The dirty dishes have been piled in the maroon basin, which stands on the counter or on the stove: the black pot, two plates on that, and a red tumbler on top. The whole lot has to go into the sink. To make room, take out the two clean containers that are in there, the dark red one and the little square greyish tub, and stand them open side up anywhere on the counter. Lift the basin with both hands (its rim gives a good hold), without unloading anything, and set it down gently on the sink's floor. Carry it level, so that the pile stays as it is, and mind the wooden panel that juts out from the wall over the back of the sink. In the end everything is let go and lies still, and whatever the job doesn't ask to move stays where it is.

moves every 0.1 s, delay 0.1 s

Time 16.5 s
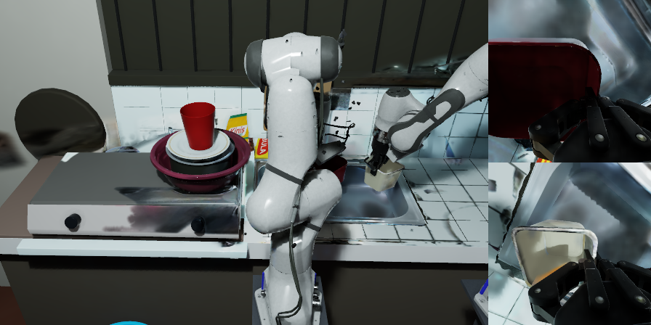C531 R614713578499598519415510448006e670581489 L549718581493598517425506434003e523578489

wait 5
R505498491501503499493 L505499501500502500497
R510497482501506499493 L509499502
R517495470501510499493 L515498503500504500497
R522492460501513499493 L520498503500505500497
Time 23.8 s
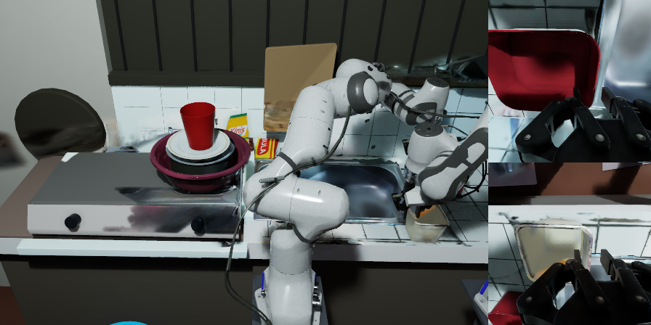C531 R629716521511598517401511505038e667574438 L660710599508598521400508503040e559613522

R496459492 L453460480495500498500
R493462492499498501500 L448464479496501497500
R490466493499498502500 L448466479496501496500
R490475494499498503500 L457473478497501496500
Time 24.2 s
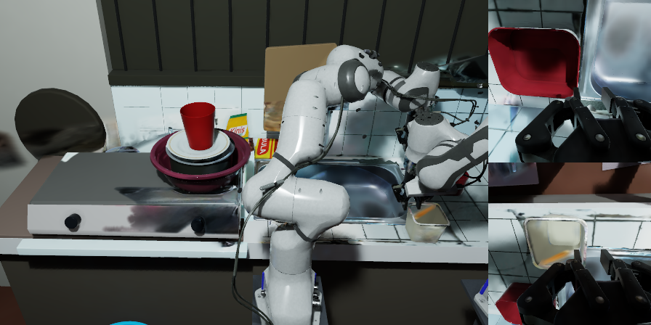C531 R627707521512598518401511505038e671576429 L650698599511598519401511501040e551603518

R488479495498498503500 L457474477497501496500
R485481495497498504500 L458473476498501496500
R486484494497498503500 L463477477498501496500
R483484495497497504500 L460474479498501497500
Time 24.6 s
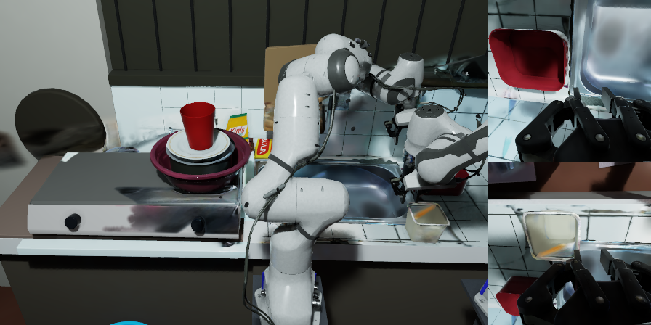C531 R624702522510597520401510504038e673577425 L641690598516597517401516500040e542595513

R480485496497497504500 L458472479498500496500
R482487496496497504500 L463476480499500497500
R480488496496498504500 L460475480499500497500
R478489496496498505500 L458475479499500497500
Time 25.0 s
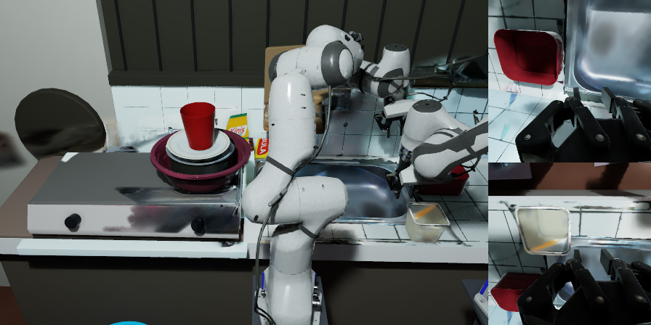C531 R620698523508597521400507503038e674577425 L631682597520597516402521499040e536588506

R479491495495498504500 L463479480499501497500
R477492496495497505500 L460477481500500497500
R475492496495497505500 L458476481500500497500
R478494496495497504500 L463481481
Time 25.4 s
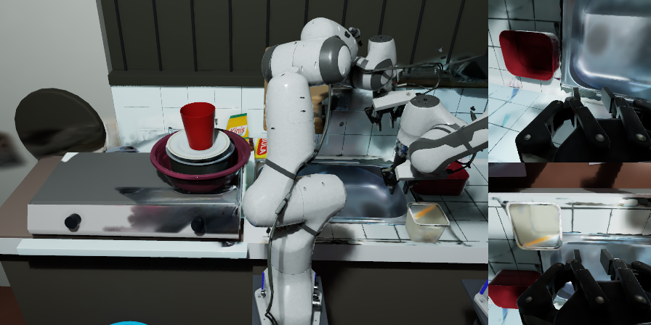C531 R615695525505597522400504502038e674577426 L623674596526595515404526499040e532582498

R476493497495497505500 L460479482500500499500
R475493497495497505500 L459479482500500499500
R477494497495497504500 L464483481499500499500
R475493497495497505500 L460482481499499499500
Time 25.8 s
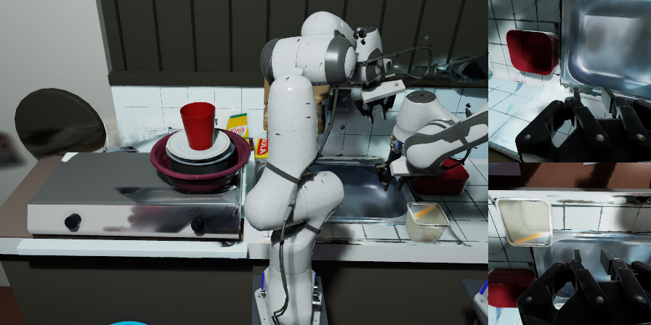C531 R610693526502598522400502501038e673576428 L614666595531594516405532498040e532577487

R474493498495497505500 L458481480499499499500
R476494497496497505500 L463484481
R475493498496497505500 L459482482499499500500
R474493498496497505500 L458480482499499499500
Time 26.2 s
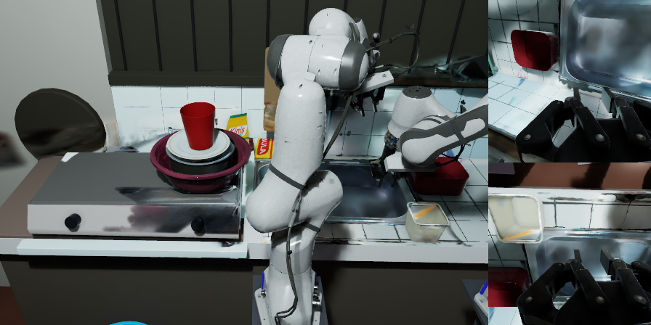C531 R606691528499598522400499500038e672575430 L606659594535592516406535498040e535574478

R476494497496497505500 L464484483
R474494498496497505500 L462483483498500498500
R473493498496497505500 L462482482498500497500
R475494498496497505500 L467485483498500497500
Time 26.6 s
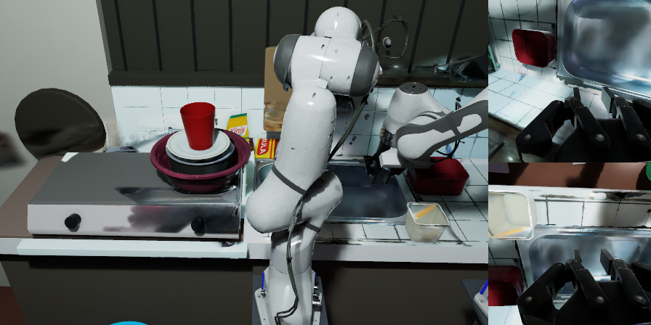C531 R600688529496598521400496499038e672575433 L595651593537591516407538497040e538573469

R474493499497497505500 L465483484498499497500
R473493499497497505500 L465481483498499496500
R475494499497497505500 L470485484498500496500
R474494499497497505500 L468482484498500496500
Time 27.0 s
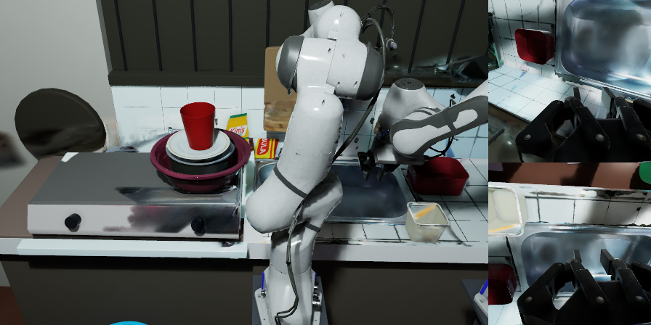C531 R596686530493597521400494498038e671574435 L586645592539590517409540496040e539573464

R473494500497498505500 L468480484498500495500
R476495500497498505500 L473483485497500495500
R474494501497498505500 L471480486498500494500
R474493501497499505500 L470478487498500494500
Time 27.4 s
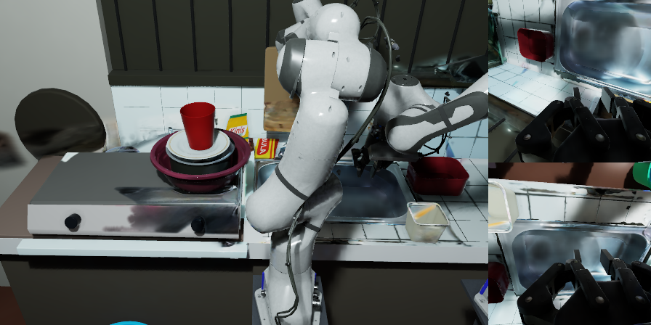C531 R589684532490597521401491495038e670574438 L575637591542589517410544494040e539573460

R476494501497499505500 L475481488498501494500
R475494501496499505500 L472479488498501494500
R474494502496499505500 L471478487498501494500
R477495502497500504500 L475482488498501495500
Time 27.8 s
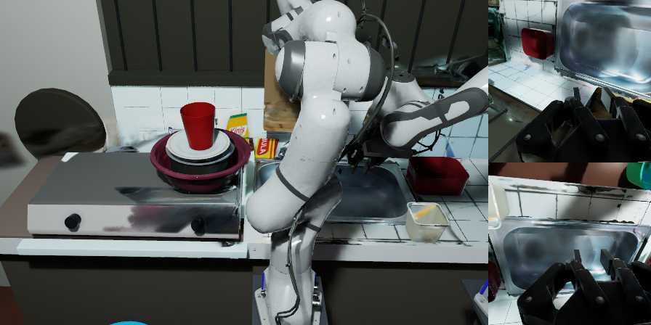C531 R585682533487597521401488494038e669573441 L567631590545588517412547493040e539573459

R475494502497500505500 L472481487498501495500
R474493503497500505500 L470481487498501494500
R478494503497500504500 L475485487498501495500
R477494504497500504500 L471485487499501495500
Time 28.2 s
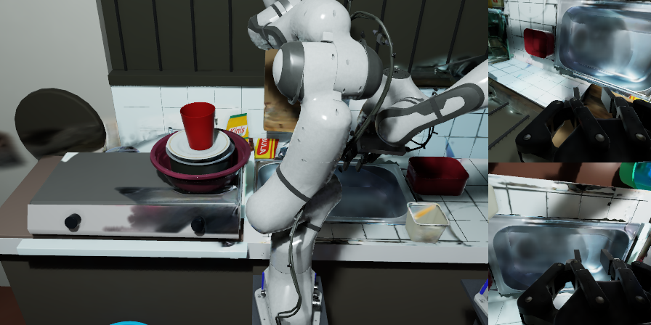C531 R578680534484596521401485493038e668573445 L556624588548586516414550492040e537573458

R476494505497500504500 L469485486499501495500
R479495504497500503500 L474488487499502496500
R477494505497500503500 L470488486499502496500
R476494506498500503500 L467490485499502497500
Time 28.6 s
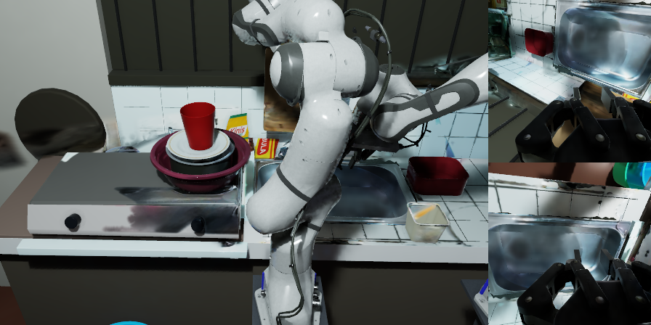C531 R573677535481596520402482493038e667573448 L545619587550585517415552491040e535572458

R479495506498500502500 L471492487498502497500
R479495506498500502500 L467495486498502498500
R478494507498500503500 L464496486498502499500
R481495506498500502500 L468499487498503500500
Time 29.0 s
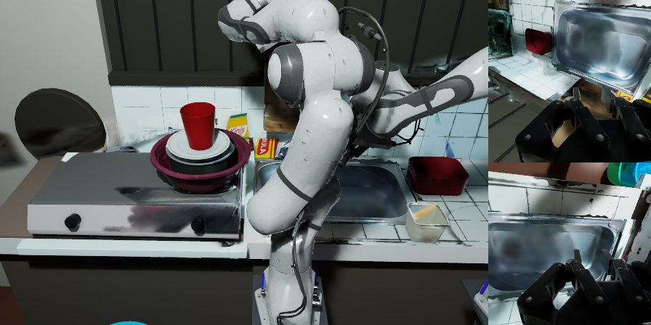C531 R567675537478596519402479493038e665573452 L535616584551584517416553490040e534572458

R479494507498500502500 L465501487498503500500
R478494507498500502500 L462502486498503501500
R480496506 L468503487498503501500
R479495507497500502500 L465505486498503501500
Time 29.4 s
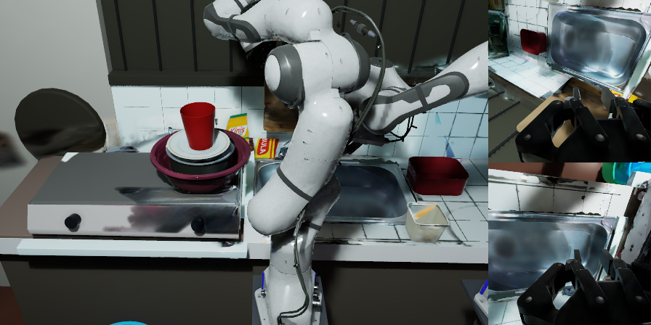C531 R562673539476595519403477493038e664573456 L523615582550585518415552490040e532572459

R478495507497500502500 L463506485498503501500
R481496506497500501500 L468506486498503501500
R480496506497500501500 L466508485498503502500
R479495506497500501500 L464509484498503502500
